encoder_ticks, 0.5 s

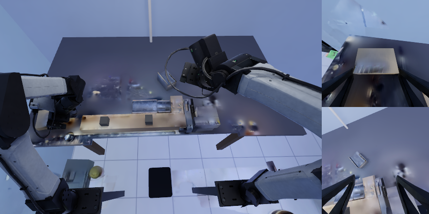R joints 30 93 76 -39 21 42, 389 -154 177, 63 -4 -77, -26 -95 -17, 91. L joints 3 119 68 -47 -52 -101, 318 458 20, -13 78 -61, 99 17 1, 97. Camera 26 12 612, 48 -4 -87, -5 -100 2
2387,3101,2910,1607,2282,2529,91,2079,3406,2826,1509,1457,897,97

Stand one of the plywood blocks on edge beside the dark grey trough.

2387,3101,2910,1607,2282,2529,92,2079,3411,2828,1506,1455,899,46
